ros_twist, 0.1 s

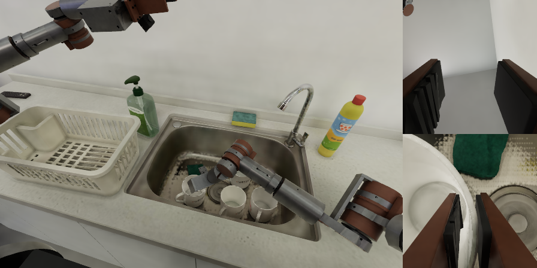R 568 122 -125, 36 30 -88, 64 -77 0, 10. L 555 199 480, -9 -99 11, 97 -6 25, 34. Base. Head 15 42. Camera 148 22 536, 71 19 -68, 25 -97 0

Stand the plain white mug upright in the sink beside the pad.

right_twist: {linear: {x: -0.001, y: 0.006, z: 0.006}, angular: {x: -0.02, y: -0.01, z: 0.02}}
right_gripper: {position: 0.000}
left_twist: {linear: {x: 0.000, y: 0.000, z: 0.000}, angular: {x: 0.00, y: 0.00, z: 0.00}}
left_gripper: {position: 0.034}
cmd_vel: {linear: {x: 0.000, y: 0.000}, angular: {z: 0.00}}
head: {pan: 0.00, tilt: 0.00}
